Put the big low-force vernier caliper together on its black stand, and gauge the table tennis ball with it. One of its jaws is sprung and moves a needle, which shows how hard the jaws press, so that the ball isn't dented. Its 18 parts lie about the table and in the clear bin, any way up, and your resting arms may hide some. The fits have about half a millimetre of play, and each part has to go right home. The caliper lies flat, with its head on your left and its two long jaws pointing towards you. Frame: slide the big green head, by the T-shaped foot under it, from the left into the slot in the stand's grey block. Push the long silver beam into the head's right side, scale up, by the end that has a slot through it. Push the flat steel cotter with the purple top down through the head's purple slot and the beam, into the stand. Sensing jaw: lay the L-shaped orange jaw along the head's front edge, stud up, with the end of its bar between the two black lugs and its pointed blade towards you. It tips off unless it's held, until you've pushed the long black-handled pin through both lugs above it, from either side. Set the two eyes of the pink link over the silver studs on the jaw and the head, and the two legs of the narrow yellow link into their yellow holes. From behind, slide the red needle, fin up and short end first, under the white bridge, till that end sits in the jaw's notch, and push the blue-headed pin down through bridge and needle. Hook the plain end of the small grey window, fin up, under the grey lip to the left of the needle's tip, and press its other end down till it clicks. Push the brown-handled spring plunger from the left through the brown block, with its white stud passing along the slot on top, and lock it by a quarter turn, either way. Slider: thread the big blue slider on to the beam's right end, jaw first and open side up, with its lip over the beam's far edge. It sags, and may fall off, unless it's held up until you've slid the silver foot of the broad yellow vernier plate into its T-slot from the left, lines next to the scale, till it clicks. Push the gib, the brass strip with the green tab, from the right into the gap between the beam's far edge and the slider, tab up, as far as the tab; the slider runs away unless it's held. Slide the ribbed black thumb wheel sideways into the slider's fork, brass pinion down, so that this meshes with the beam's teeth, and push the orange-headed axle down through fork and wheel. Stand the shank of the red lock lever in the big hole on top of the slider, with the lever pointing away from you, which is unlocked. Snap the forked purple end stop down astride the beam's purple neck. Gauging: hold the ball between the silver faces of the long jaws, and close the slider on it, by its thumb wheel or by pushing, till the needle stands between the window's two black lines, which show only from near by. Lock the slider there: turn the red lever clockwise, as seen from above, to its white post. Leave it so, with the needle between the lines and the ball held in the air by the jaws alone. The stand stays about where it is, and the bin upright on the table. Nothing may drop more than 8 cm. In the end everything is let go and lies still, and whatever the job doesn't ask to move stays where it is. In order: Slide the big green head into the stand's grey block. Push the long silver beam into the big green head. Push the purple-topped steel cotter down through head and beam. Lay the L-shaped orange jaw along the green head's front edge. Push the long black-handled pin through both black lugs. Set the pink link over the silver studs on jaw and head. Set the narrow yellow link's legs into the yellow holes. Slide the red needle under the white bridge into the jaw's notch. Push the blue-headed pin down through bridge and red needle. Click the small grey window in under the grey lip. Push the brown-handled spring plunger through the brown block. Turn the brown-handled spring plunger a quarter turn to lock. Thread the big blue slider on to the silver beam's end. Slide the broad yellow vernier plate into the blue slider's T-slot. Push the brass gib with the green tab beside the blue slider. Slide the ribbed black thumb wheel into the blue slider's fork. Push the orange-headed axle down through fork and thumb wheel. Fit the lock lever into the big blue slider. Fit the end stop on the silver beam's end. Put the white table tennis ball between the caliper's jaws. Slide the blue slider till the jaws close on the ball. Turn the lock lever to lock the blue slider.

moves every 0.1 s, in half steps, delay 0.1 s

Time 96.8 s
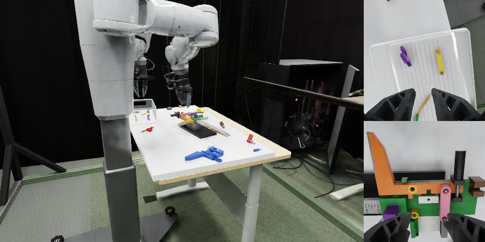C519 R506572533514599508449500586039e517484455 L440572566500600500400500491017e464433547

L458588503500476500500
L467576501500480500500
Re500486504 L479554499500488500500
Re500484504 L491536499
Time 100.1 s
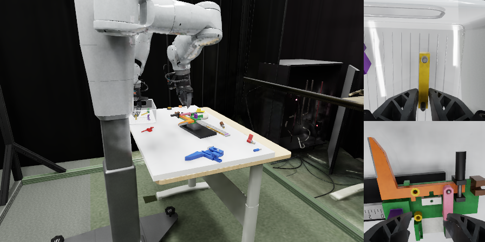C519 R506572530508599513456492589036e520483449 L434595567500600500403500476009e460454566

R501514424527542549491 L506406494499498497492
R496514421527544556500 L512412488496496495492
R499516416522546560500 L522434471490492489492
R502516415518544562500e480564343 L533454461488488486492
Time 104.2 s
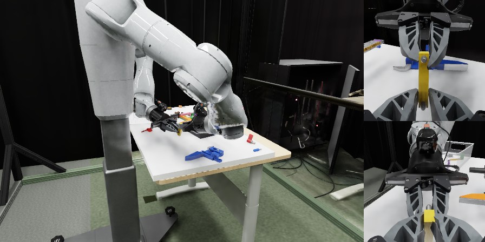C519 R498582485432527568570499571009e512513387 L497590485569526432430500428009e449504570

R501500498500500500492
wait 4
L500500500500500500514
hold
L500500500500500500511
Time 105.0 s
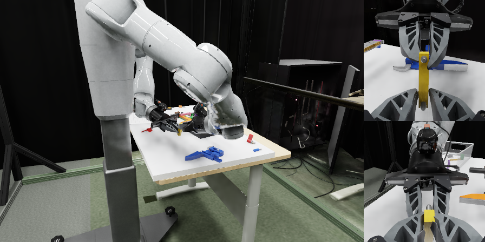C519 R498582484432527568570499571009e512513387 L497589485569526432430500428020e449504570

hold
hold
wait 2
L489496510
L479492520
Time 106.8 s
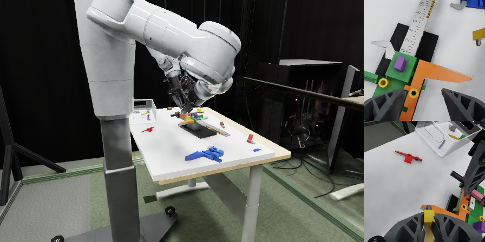C519 R503569498459568561545457578009e516502384 L505575528528591470435495424039e441459576

R502490562493472430492 L555496591539498535500
R502492559488470430492 L545502573532498528500
R502492562485468432492e532492610 L528506550521498520500
R502494562482468433492e524488624 L522504530513498510500
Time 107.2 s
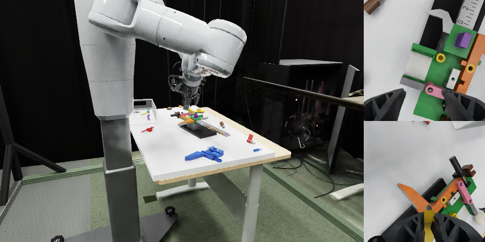C519 R506569509490586549503451587009e523500401 L514575545503600496436499423039e460452565

R501496564480468437492 L509504517507498504500e524494479
R503502560476468439492 L504502505e514492485
R506514555475472445492 L501498505
R506526548476474451492 L502498504
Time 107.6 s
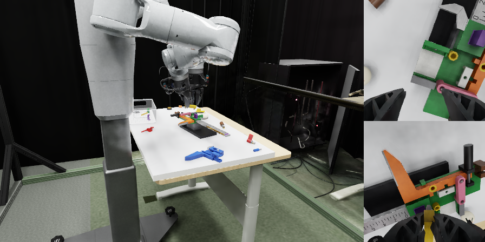C519 R508569520522591535465474590009e525495427 L516576547500600499437500423039e465451562

R504542540479478462492 L503498502
R502554532480484467492
R500546519488492481492
R493536508496496495492 L502498504
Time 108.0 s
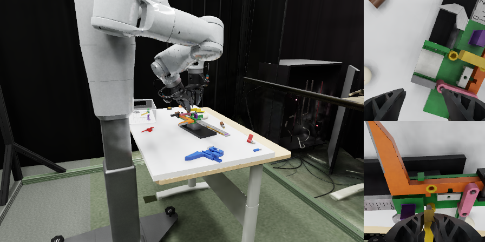C519 R509577527542587526450499586009e520494447 L516576547500600500437500422039e465451562

R498518503e496496511 L502498504
R496506502e497490510
R500496504
hold
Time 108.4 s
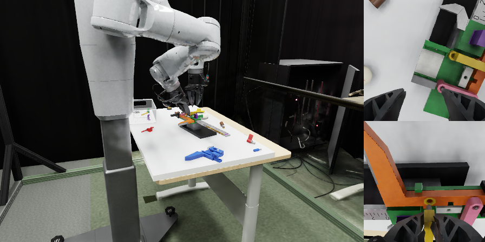C519 R509581528543587525449500586009e518494450 L516575547500600500437500422039e465451561

hold
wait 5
R500504500
R500508500
R500510500
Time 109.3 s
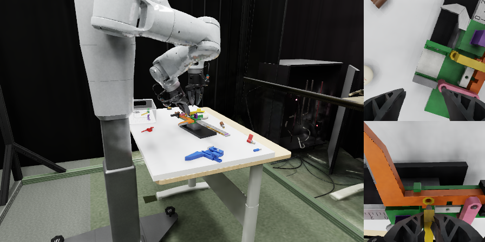C519 R509581528543587526449500586010e518494450 L516575548500600500437500422039e465451561

R499510502
R499510502e496494511
R500510500e496492511
R501508498
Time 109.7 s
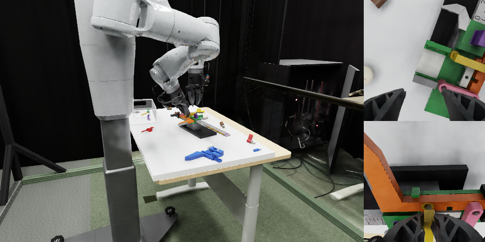C519 R509583528543587526449500586010e517494451 L516575548500600500437500422039e465451561

R500508500
R500508500
R498510499
R498510499
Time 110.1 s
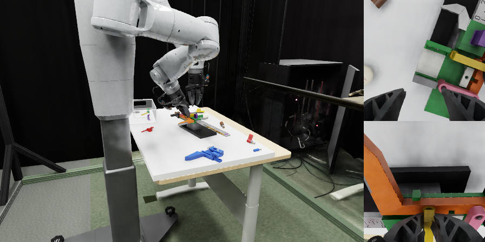C519 R509584528543587526449500586010e517494451 L516575548500600500437500422039e465451561

R500508500
R498506499
R498506499
R498504499
R500500500
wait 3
R500500500500500500514
hold
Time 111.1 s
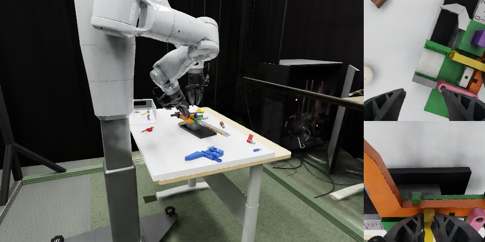C519 R509585528543586526449500586010e517494452 L516575548500600500437500422039e465451561

hold
R500500500500500500491
R500500500500500500490
R500500500500500500493
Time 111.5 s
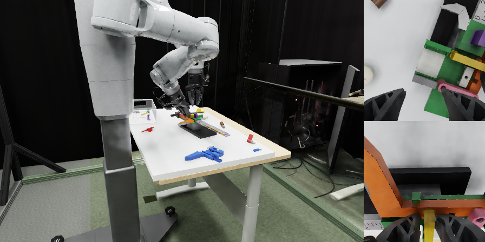C519 R509585528543586526449500586016e517494452 L516575548500600500437500422039e465451561

hold
hold
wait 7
R493486496
R486474492
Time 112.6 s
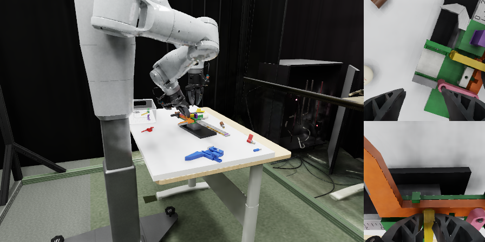C519 R509584528543586526449500586012e517494452 L516575548500600500437500422039e465451561

R466464494497496505500
R448464494493490512500
R416476501487480525512
R390488504482474534512e491490518
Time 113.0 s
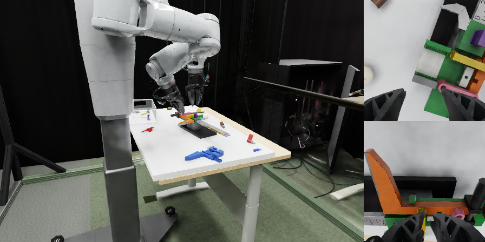C519 R499579526535591523444501583014e518491452 L516575548500600500437500422039e465451561

R378494508483470536507e487500522
R377494510485468537500
R394512506489474533500
R410526506492478528500
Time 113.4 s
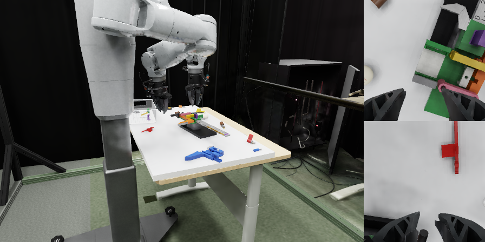C519 R472579527503599515426492567022e515493456 L516575548500600500437500422039e465451561

R439546501493486519500
R460560501496492514500
R478550498498494508500e482544499
R489536498e486538496
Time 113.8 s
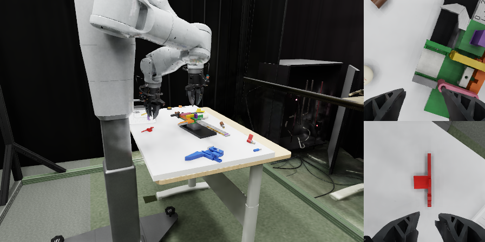C519 R463587528491599512422486561022e511498457 L516575548500600500437500422039e465451561

R491518499
R496506500
hold
hold
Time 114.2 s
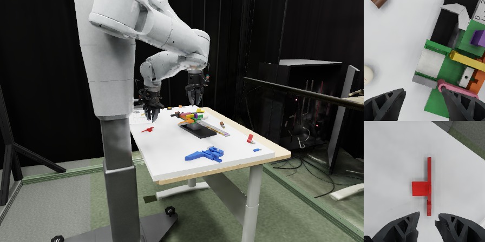C519 R462590528490599512422485561022e510503457 L516575548500600500437500422039e465451561

hold
R498516503
R497530505
R495542504
R492546505
R495536501e483534494
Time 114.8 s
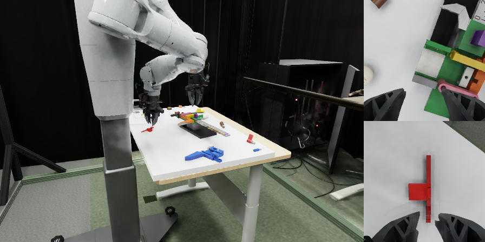C519 R462598529491599512422485561022e507506458 L516575548500600500437500422039e465451561

R496524500e487532490
R496512500500502504491
R499502502501502503491
R502498501500502500481
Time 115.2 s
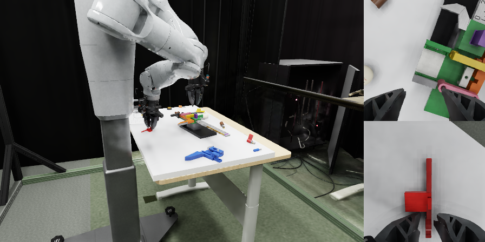C519 R461601529490599512422485561017e505510457 L516575548500600500437500422039e465451561

R502498501500500500485
R500500500500500500495
R499500502500500500495
R499500502500500500495
R500498500
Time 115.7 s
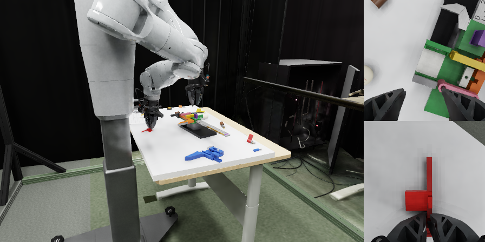C519 R461601529490599512422485561006e505510457 L516575548500600500437500422039e465451561

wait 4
R502486501
R502472501
R511450490507486500495
R520434479514470499495
